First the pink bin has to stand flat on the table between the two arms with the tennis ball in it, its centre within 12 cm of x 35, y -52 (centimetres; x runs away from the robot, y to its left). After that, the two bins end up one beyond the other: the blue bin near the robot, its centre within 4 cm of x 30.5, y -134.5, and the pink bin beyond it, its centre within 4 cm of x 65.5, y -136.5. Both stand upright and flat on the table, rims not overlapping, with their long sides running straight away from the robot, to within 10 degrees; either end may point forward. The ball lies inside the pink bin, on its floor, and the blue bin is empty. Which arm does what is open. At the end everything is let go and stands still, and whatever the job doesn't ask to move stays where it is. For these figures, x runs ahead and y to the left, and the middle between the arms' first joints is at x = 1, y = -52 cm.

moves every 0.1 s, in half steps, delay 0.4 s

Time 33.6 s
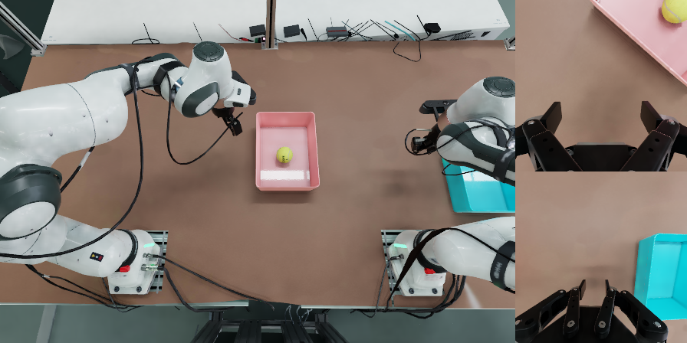C572 R635716334506600499600494499045e649593231 L468709356500600499561500421089e393595275

R304516523509504521500
R306516527507504518500
R308518530507504518500
R322524528503504514500
R334532525501504512500
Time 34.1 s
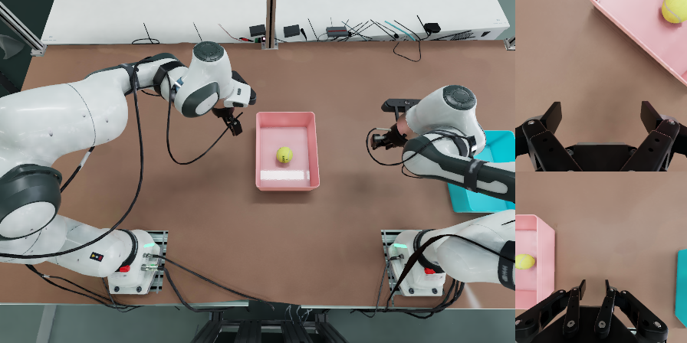C572 R599716339494599512600506499045e647592238 L468709356500600499561500421089e393595275

R360540521497504510500
R381548518495504508500
R415554515496504506500
R441556510496504504500
R468542506
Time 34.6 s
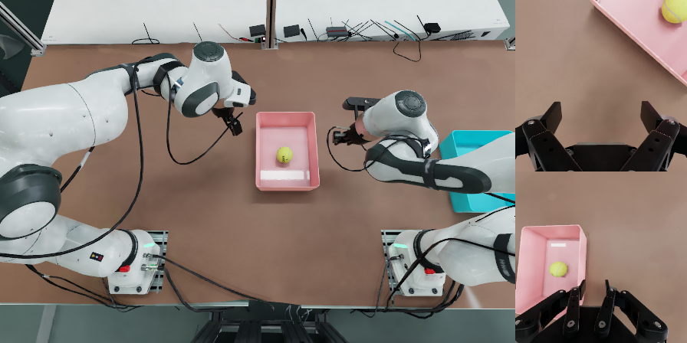C572 R567717344486597519599514501045e637590253 L468709356500600499561500421089e393595275

R482526501
R490512499
R492504497
R494502496
R494502496
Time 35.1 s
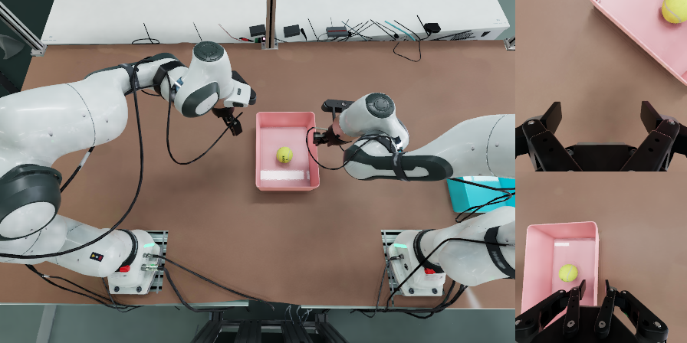C572 R554725346484597517599516500045e627591265 L468709357500600499561500421089e393595275

R496502496
R498504496
R502504498
R504504500
R506504500
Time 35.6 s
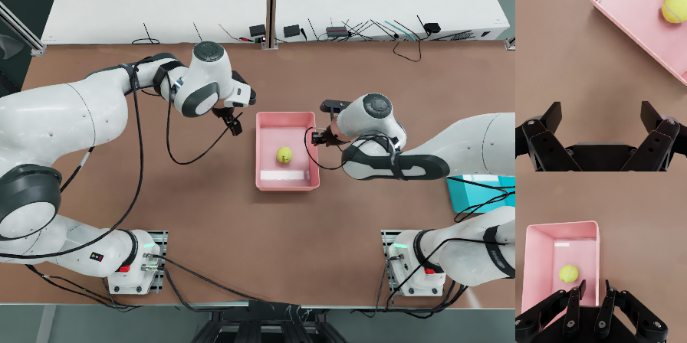C572 R553726346484597517599517499045e626592267 L468709357500600499561500421089e393595275

R504504500
R504502498
hold
hold
hold
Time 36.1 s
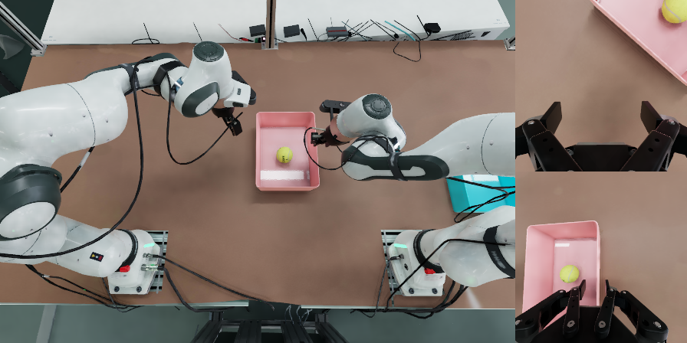C572 R553726346484597517599517499045e626592267 L468709357500600499561500421089e393595275

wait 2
R496522500
R492548499
R488568499
R486580499
R484572501
R486558503
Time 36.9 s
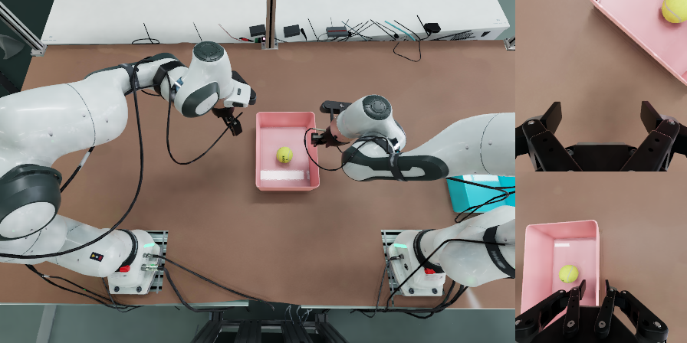C572 R553727346484597518599517499045e626592268 L468709356500600499561500421089e393595275

R488540507
R487526509
R487516511
R487510511
R489506511500502500460
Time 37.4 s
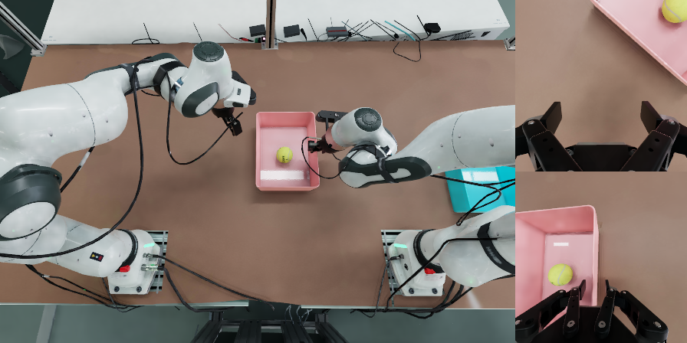C572 R552739345484597518599517500044e620595275 L467709356500600499561500421089e393595275

R489504511500502500460
R491504511500502500460
R491504509500502500474
R491504509498502500491
R493504510498502500495
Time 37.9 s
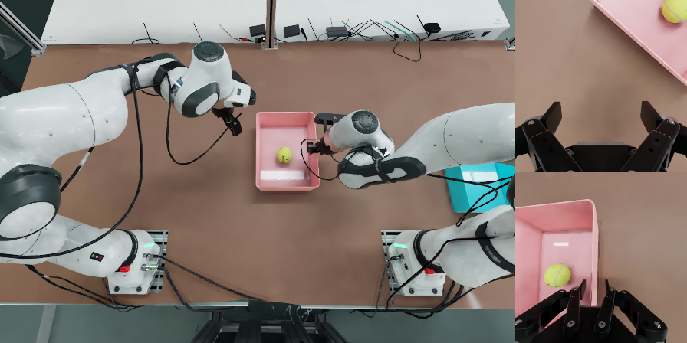C572 R551742345484597518599517500035e619596278 L467709356500600499561500421089e393595275

R493504510498502500495
R493504510498502500495
R495504508
R498504506
R500504502
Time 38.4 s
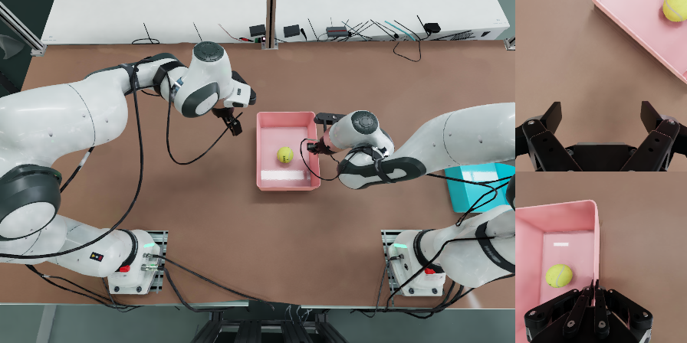C572 R551742345483597518599517500006e618596278 L467709356500600499561500421089e393595275

R502504500
R502490498
R504476496
R504460496
R504442496
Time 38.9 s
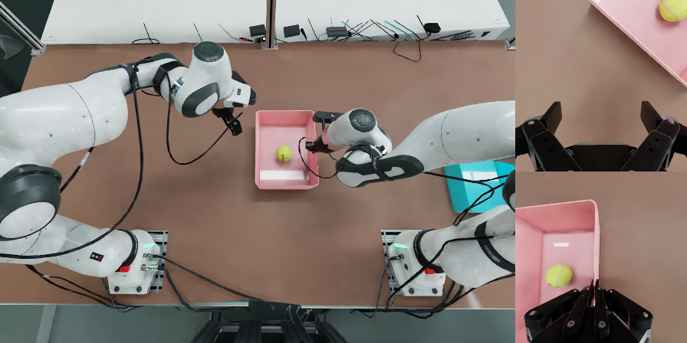C572 R550742346484597518599517499006e618597279 L467709356500600499561500421089e393595275

R504434494
R507428492
R507434490
R509444491504496502495
R509452489504496502495
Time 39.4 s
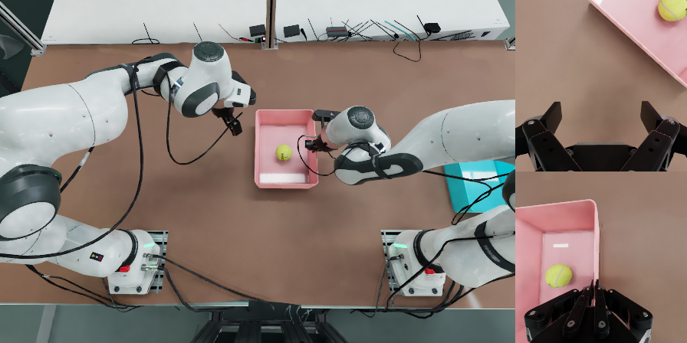C572 R549741347485597516599516498006e618597279 L467709356500600499561500421089e393595275

R509458489504496502495
R509460489504496502495
R509460489504496502495
R509462491504496502495
R509464493504496502495
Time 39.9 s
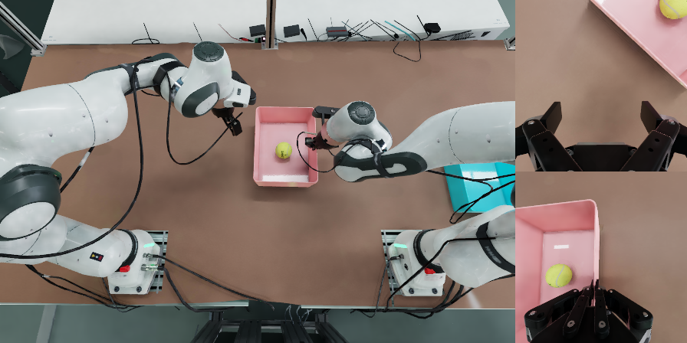C572 R549737347485598516599515496006e620595276 L467709356500600499561500421089e393595275

R506470498
R502478500
R500488504
R496498504
R496504504
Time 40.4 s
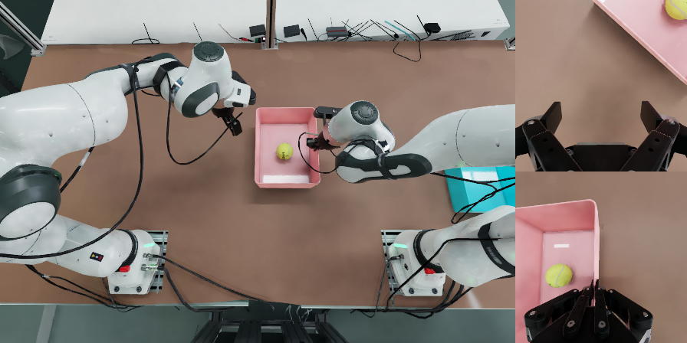C572 R550735346485598516599516498006e621594274 L467709356500600499561500421089e393595275

R496506504
R496506504
R496506504
R496506504
R496506504
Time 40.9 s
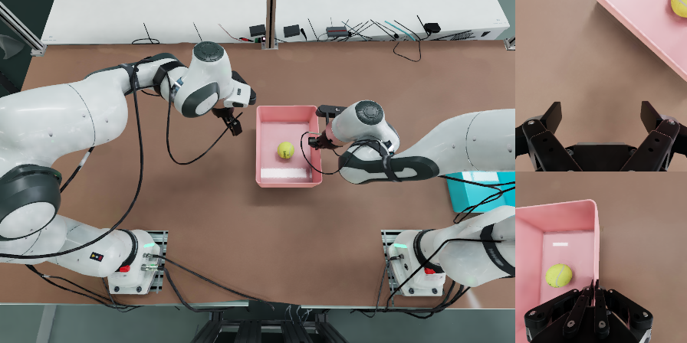C572 R551732345484597517599516499006e623593271 L467709356500600499561500421089e393595275

R496506504
R496506504
R494504504
R494502506
R494500506
R496498506
R498500504
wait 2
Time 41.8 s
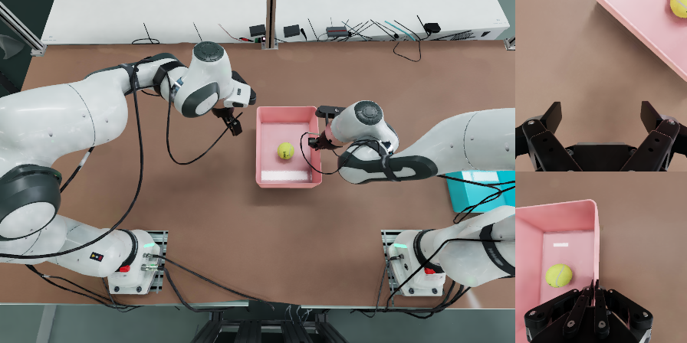C572 R551733345484597517599516499006e623593272 L467709356500600499561500421089e393595275

hold
R515498509
R533496520
R562494538
R585492550
R616490566
R638488573
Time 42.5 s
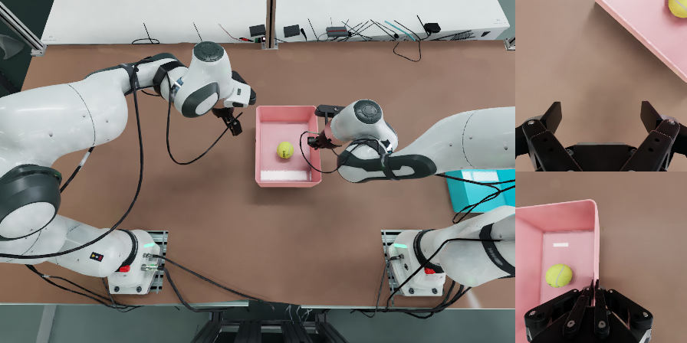C572 R551733346484597517599516499006e623594272 L467709356500600499561500421089e393595275

R653486578
R659484577
R659482575
R654482574
R649482578
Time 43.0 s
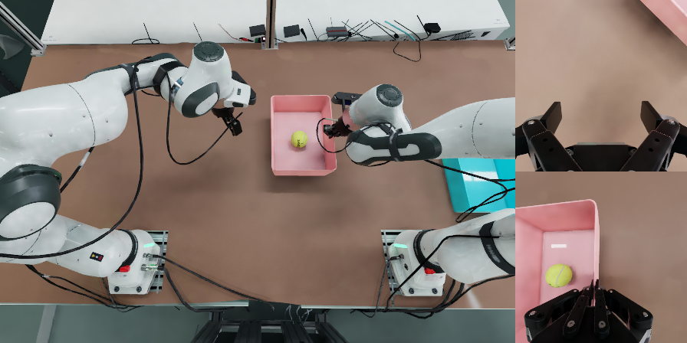C572 R568733360484597517599517499006e626594275 L467709356500600499561500421089e393595275

R645486582
R645494586
R642500589
R642506591
R642508593
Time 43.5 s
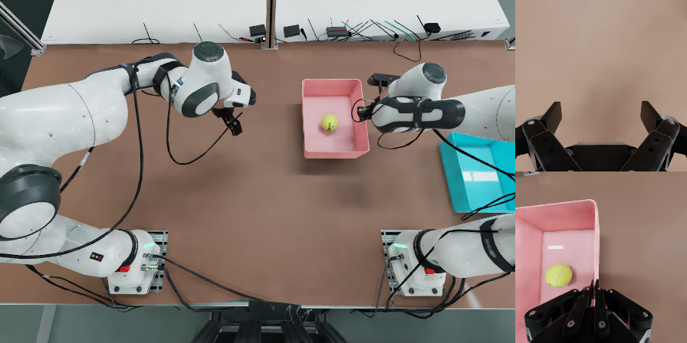C572 R600731377484597519599516499006e632594278 L467709356500600499561500421089e393595275

R642508593
R644508594
R647508588
R651506582
R656506572
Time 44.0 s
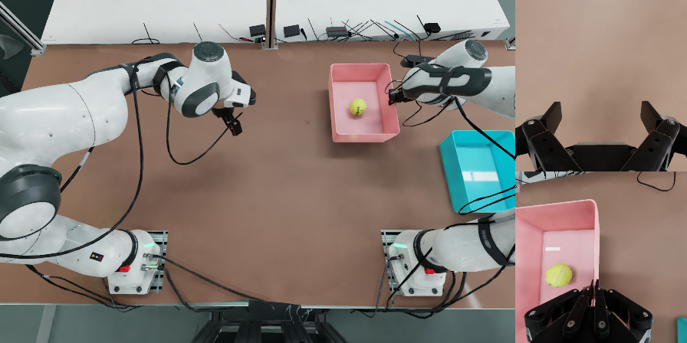C572 R630730394485597519599515499006e637597287 L467709356500600499561500421089e393595275

R658506564
R663504555
R663504547
R666504535
R669504525496500504495
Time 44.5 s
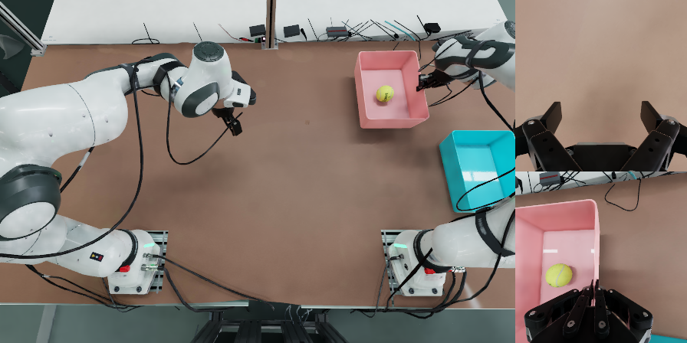C572 R662730410486597519599515499006e644605299 L467709356500600499561500421089e393595275

R670504513496500504495
R670504505496500504495
R665504495496500506495
R661504488496500506495
R647504484496500506495
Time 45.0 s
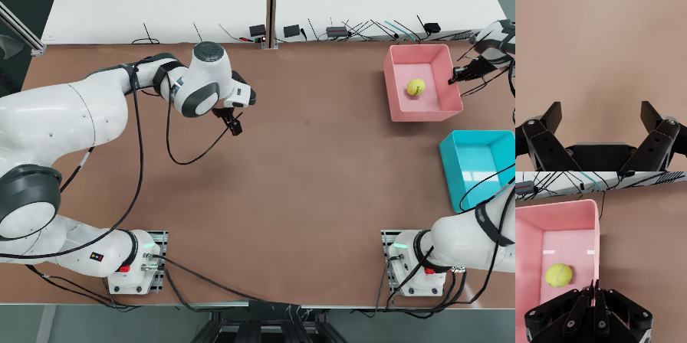C572 R696730417486597519599515499006e656614308 L467709356500600499561500421089e393595275

R635504483496500504495
R615506483496498504495
R597508486496498504495
R569524492496500504495
R544540495496500504495
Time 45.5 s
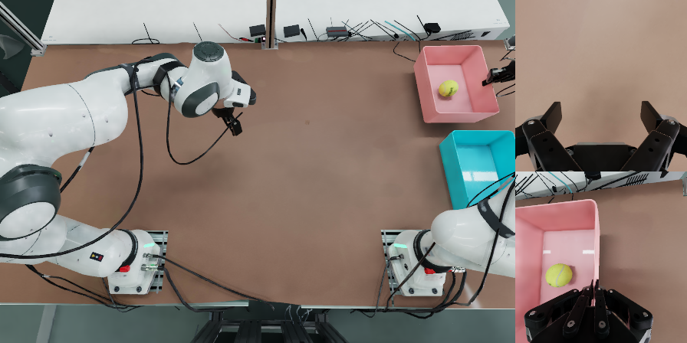C572 R730731414485597519599515499006e670625312 L467709356500600500561500421089e393595275

R518548499494500504495
R500548500494500506495
R492536501496500506495
R492526501
R494514500
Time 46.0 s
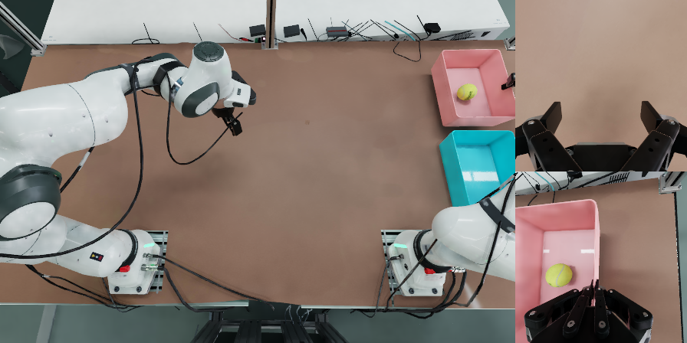C572 R748734411486597520599515499006e679634313 L467709356500600500561500421089e393595275

R494510500
R494504498
R494502498
R494502498
R494502498
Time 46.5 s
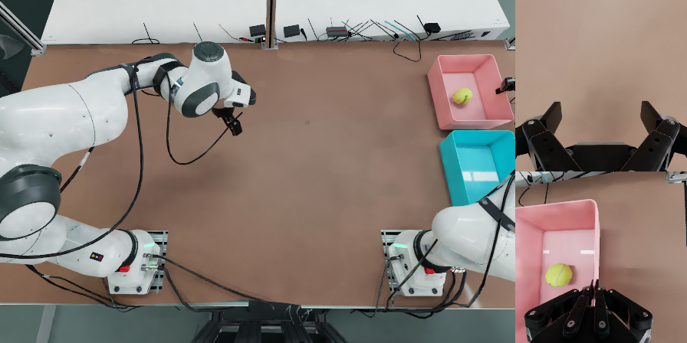C572 R748741411485597518599516499006e681639315 L467709356500600500561500421089e393595275

R494502498
R496502498
R496500498
R496500498
hold
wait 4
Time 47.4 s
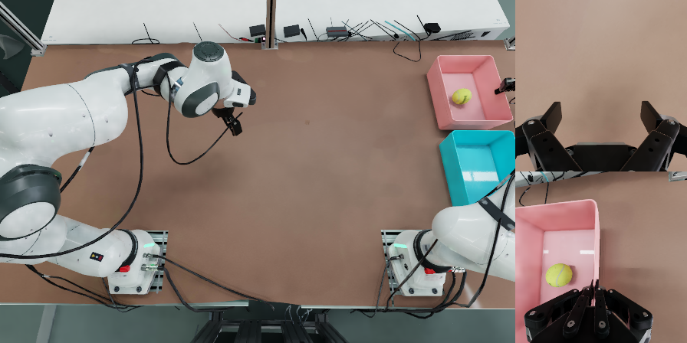C572 R748741411484597518599517500006e681640315 L467709356500600500561500421089e393595275

R500498498498502500539
R500498498498502500539
R502486498498502498539
R506480496498500498525
R509460493498500498512
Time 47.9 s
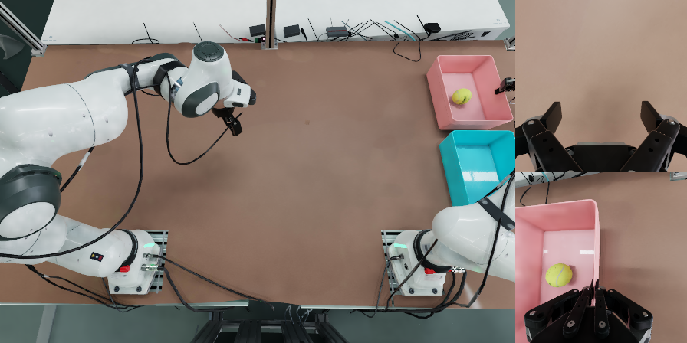C572 R747741411483597518599517500006e681640315 L467709356500600500561500421089e393595275

R513438489
R511410483
R506390476
R492394465496500498540
R481404459494498496540
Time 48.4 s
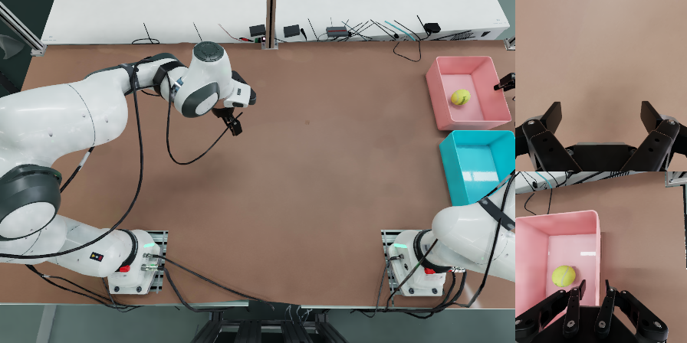C572 R748736413483597519598518499044e681639314 L467709356500600500561500421089e393595275

R475432454494498496540
R473456448492500495530
R477484452490500495516
R483504459490500493500
R488514465490498493500
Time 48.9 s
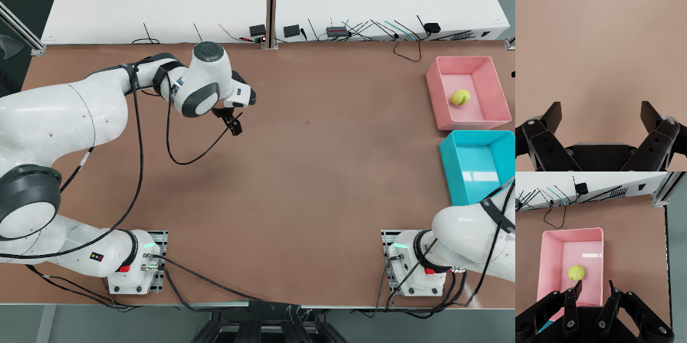C572 R748715412482596521598519499066e680632311 L467709356500600500561500421089e393595275

R494520470490498493500
R498518472491498491500
R498516474491498491500
R497514480494500494500
R495512484
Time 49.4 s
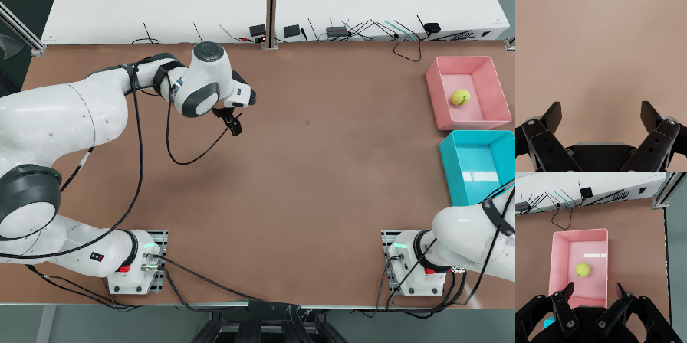C572 R745709409481596521598520499089e677626308 L467709356500600500561500421089e393595275

R497512486
R499512490
R500508496
R502504500
R502500504
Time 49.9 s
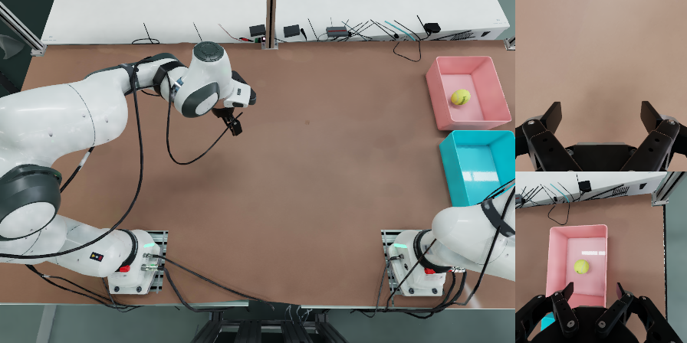C572 R745710407484597518599517499089e676624308 L467709356500600500561500421089e393595275

R502498504
R502498504
R502498504
R502498504
R502498504
R502498504
R502498504
R502500504
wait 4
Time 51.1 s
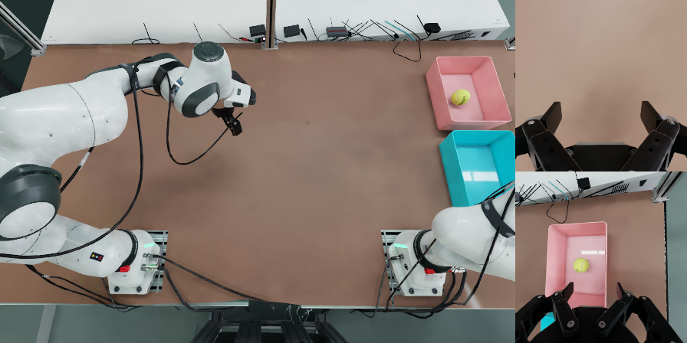C572 R745711406484597518599516499089e675623307 L467709356500600500561500421089e393595275

hold
hold
hold
hold
hold
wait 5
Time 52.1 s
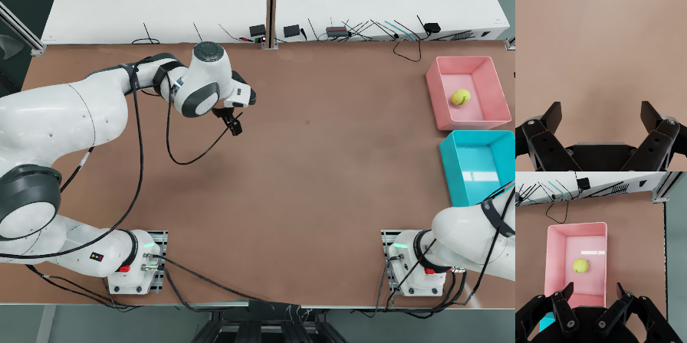C572 R745712406484597518599516499089e676624307 L467709356500600500561500421089e393595275

done
